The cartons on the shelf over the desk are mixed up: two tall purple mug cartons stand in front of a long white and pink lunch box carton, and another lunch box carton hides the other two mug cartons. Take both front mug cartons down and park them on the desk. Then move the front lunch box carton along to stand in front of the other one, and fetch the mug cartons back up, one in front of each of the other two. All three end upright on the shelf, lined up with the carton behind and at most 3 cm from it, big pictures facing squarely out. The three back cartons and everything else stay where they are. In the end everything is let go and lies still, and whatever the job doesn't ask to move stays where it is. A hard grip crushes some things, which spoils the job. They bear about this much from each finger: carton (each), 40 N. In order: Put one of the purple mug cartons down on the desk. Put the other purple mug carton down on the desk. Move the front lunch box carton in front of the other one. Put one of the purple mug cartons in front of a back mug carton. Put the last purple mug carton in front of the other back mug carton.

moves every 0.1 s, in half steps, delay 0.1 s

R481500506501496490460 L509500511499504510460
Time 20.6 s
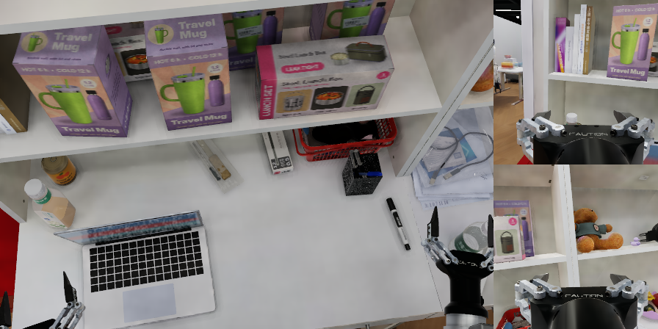C564 R600710332514493599599509486101e602731169 L407711299469513594594493532102e434720140

R463500513504492480460 L518498524498508520460
R430498522505484466460 L534498543497516534460
R407500528506480454471 L545498556496520546473
R395496533506476450484 L555498565496522550485
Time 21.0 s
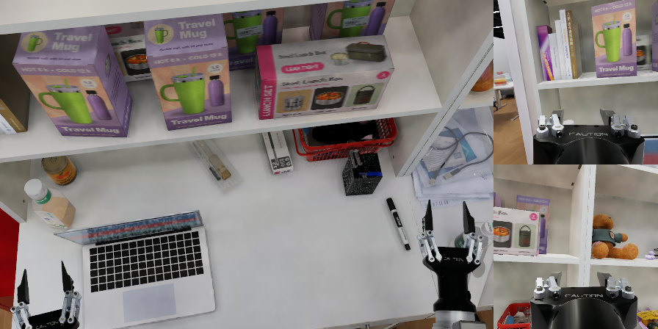C564 R588709335503487599599485495053e608730174 L414710307476508597596518523052e423719146

R391494535507476448493 L557494565495522552493
R389486534507476446500 L557488565495524554500
R387484534507476448500 L555484565495524554500
R387474532509476447500 L555478565495522554500
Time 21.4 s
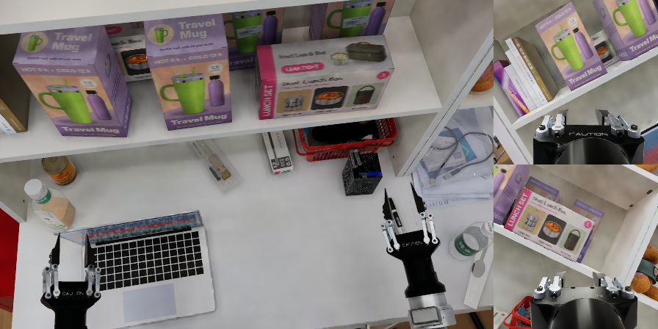C564 R567707341483486598587452508047e618729187 L424708319488504599586550508046e406715159

R385470532509476447500 L557472563497522554500
R385458532509476447500 L561462562497524552500
R383450530509476447500 L559458561495522552500
R383434528511476449500 L559442557497520552500
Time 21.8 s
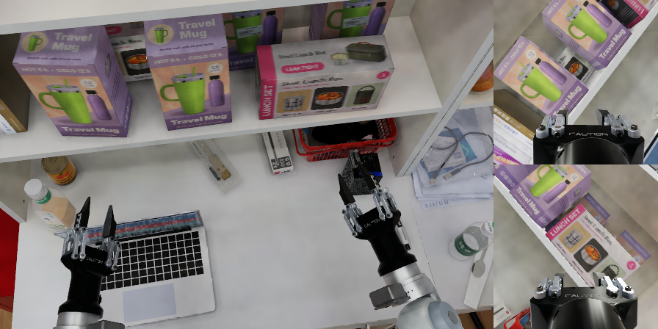C564 R541700349460494591555418519047e627725213 L437700333504506600556582493046e387704181

R383426526510476451500 L560434553498520550500
R390412522510478455500 L556422547498520544500
R396404521510480457500 L550412543499516540500
R406394518509484463500 L545402534499512534500
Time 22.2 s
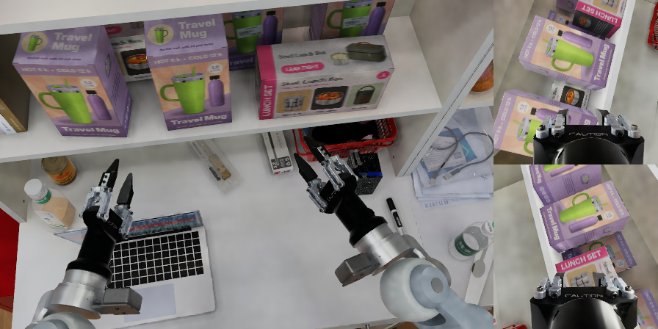C564 R520688353447505584524405521047e628719240 L448688342514512598528595485046e379695200

R412390514509486469500e443452644 L546394528500512528500
R429396510508488477500e442458617 L536400519502510520500
R445406507505492484500 L529410513503506512500
R463430505505496490500 L521436508501504508500e513502561
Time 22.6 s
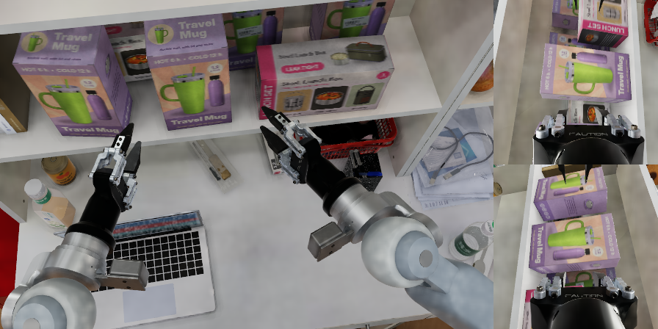C564 R503667356441515579500402518047e618709267 L456667347519516597507598482046e380693218

R476448504505496494500 L516448505e512504547
R488478503 L506474503
R496490502e485504509 L502490502
Re488510503 L500500500
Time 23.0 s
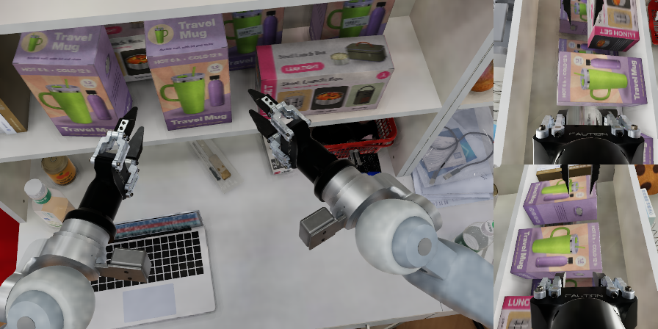C564 R500660356440515579497401516047e614705274 L458660347520515597505598483046e381693225

hold
hold
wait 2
R494500520500504500500 L500500524
R488500541500506500500 L500500546
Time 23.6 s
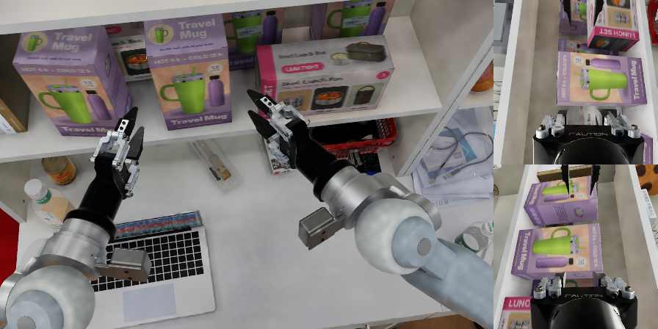C564 R500660357440515579497401516047e612706275 L458660348520515597505598483046e382693227

R480502569498506498500 L495504576498498502500
R478500588500508498500e441502537 L492502596498496502500
R479500597500508500500e437506535 L489504601498494500500e545524578
R480506593498506500500 L489506599498494500500e548524572
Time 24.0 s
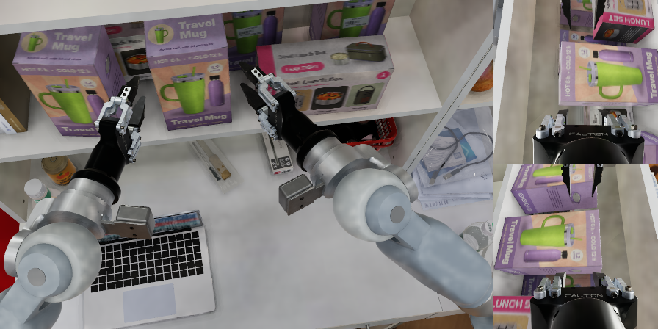C564 R496660371444515582497401516047e604705281 L458660364518516597504599483046e387695238

R489500579 L493506580
R489502559 L489504561498496500500
R481500528 L507502533
R472500504e467506511 L527502512
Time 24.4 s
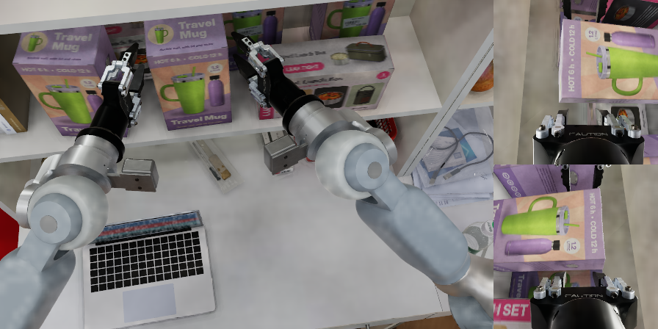C564 R493660385446516583497401517047e596704286 L456660378515517597505598483046e394698249

R467500487e465512507 L536502501e526520522
R469500485 L536502497e528524523
R475492486 L532492497
R477486484 L529486494
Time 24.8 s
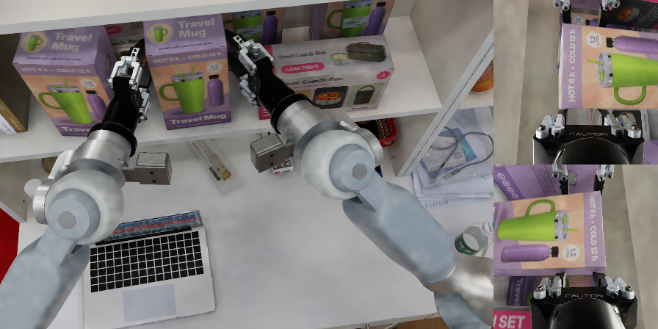C564 R490660386448516584498401517047e591705287 L459660380512517598505598482046e398700253

R478474476 L527476486502506500500
R479468468e479498508 L528470478e515506513
R478474472e479502506 L528476482502506500500e515510511
R480486480 L529488490502506500500
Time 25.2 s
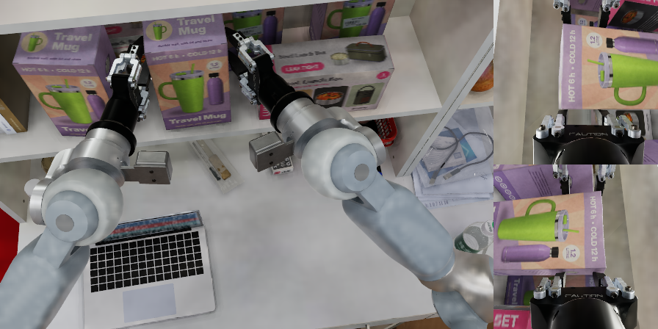C564 R490656384449516584497402517047e590704288 L459656378512517598505598482046e399699255

R479498484 L527500494500506500500
R479498484 L527500494500506500500
R479498484 L527500494500506500500
R477498484 L527500494500506500500
R477496484 L527498494500506500500
R479496484 L527498494502506500500
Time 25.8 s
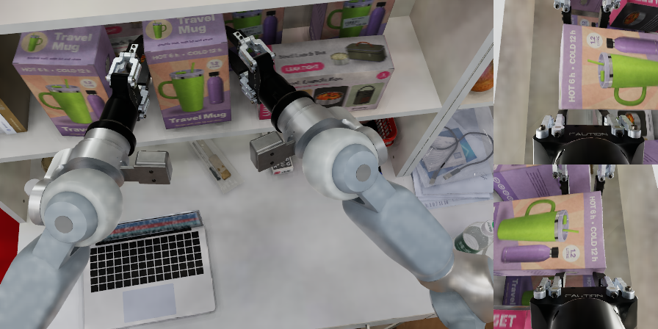C564 R490655384449516584498402517047e590704288 L459656378512517598505598482046e400700255

R479496484 L527498494502506500500
R477496484 L527500494500506500500
R477498484 L527498492500506500500
R479496484 L527498494500506500500
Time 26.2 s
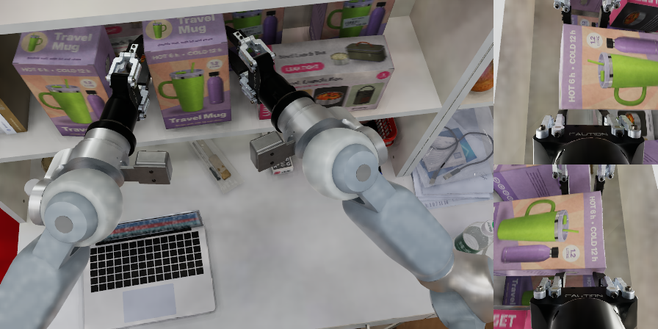C564 R490655384449516584498402517047e590704288 L459656378512517598505598482046e400700255

R479496484 L527498494502506500500
R477496484 L527498494502506500500
R477498484 L527500494500506500500
R479498484 L527498494500506500500
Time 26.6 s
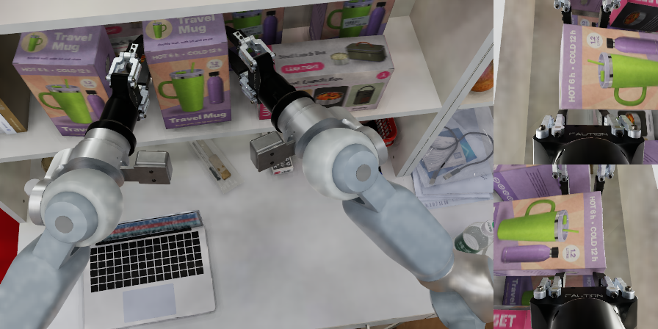C564 R490655384449516584498402517047e590704288 L459656378512517598505598483046e400700255

R479496484 L527498494500506500500
R477496484 L527498494502506500500
R477496484 L527498494502506500500
R481496464500492500500 L528498474500508500500
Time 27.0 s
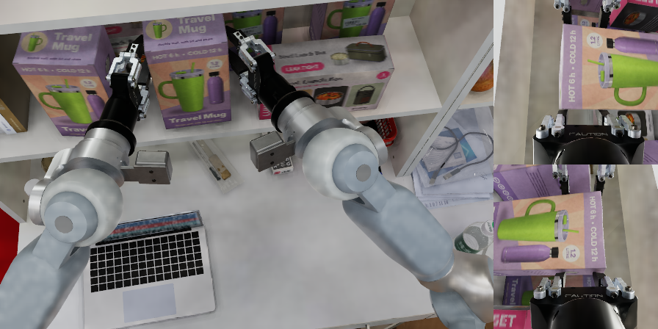C564 R490655384449516584498402517047e590704288 L459656378512517598505598483046e399700255

R485496446500490500500 L532498455500510498500
R489494415502484502500 L537496421502514498500
R491496393502478502500 L541498397502518498500e486534455
R499494373502476502500e529538464 L547496378502522498500e487540447
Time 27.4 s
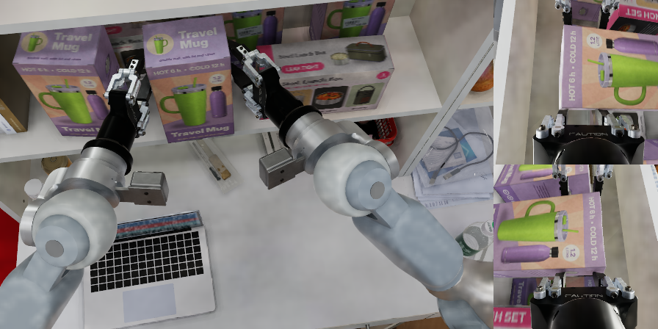C564 R492655374445516582498402518047e594707285 L461656368516517597506598482046e397702249

R504494364502476502500e530540460 L550496368502522498500
R524504366502482502500 L569504376504524498500
R547516376502488500500 L592516386504528498500
R573532404502498500500 L615534420502528500500e525548488
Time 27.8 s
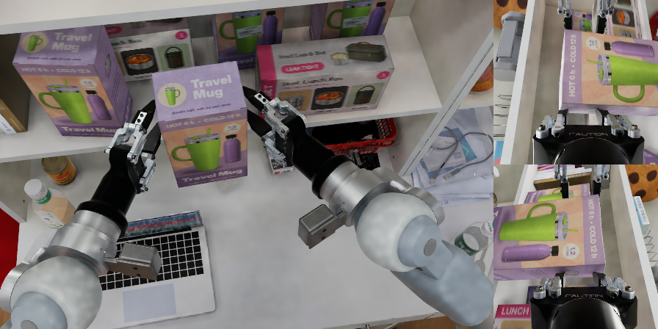C564 R499656352437515576497402517047e603714275 L468656345529515595506598482046e394708239

R588540429502508500500 L629542449502528500500e543550516
R598550454500516500500e564538393 L641552476498530498500
R599552465500518498500e554536386 L642556488498528500500
R601554471500518498500 L643558492500528500500
